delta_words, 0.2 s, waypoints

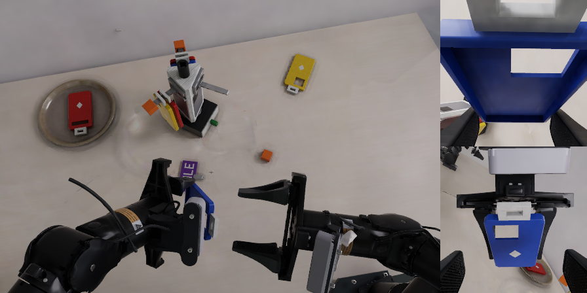R 34 485 79, -99 4 14, 10 -55 83, 79. L -60 525 118, 45 77 46, -11 56 -82, 59. Camera 764, 0 92 38, 100 0 0

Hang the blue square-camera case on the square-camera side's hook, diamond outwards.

R left 18 up 1 away 4 cw 1 open 1 L right 0 close 41
